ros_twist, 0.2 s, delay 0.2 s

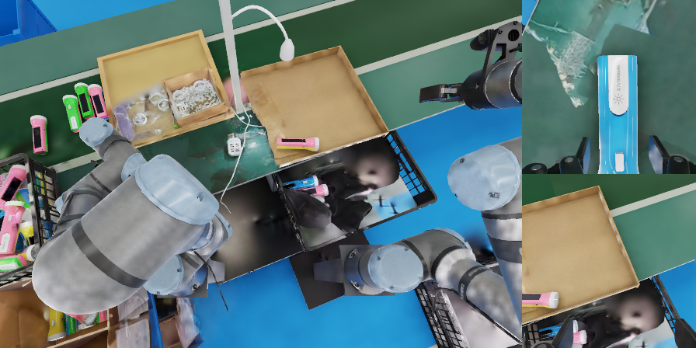R 368 -375 442, 49 -1 -87, -2 -100 -1, 88. L 340 462 63, 3 1 -100, 65 76 2, 56. Camera -7 39 954, 35 1 -94, -1 -100 -1

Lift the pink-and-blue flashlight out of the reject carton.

right_twist: {linear: {x: 0.000, y: 0.000, z: 0.000}, angular: {x: 0.00, y: 0.00, z: 0.00}}
right_gripper: {position: 0.088}
left_twist: {linear: {x: -0.001, y: 0.000, z: 0.003}, angular: {x: 0.00, y: 0.00, z: 0.00}}
left_gripper: {position: 0.055}
